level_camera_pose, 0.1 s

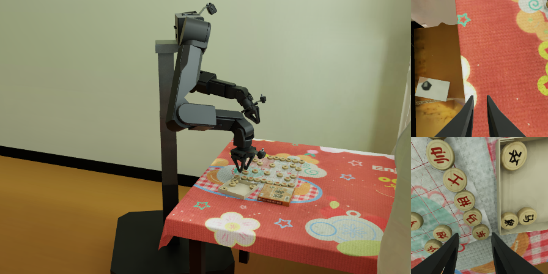R 159 744 1648, -1 100 -1, -66 -1 -75, 38. L 273 686 2119, 50 83 -25, -44 0 -90, 16. Base. Camera 797, 0 34 94, 100 0 0
R540686662499600499434499425038 L568671780550583475456500410016 B500500500

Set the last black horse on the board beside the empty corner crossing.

R534685652500600499423499436038
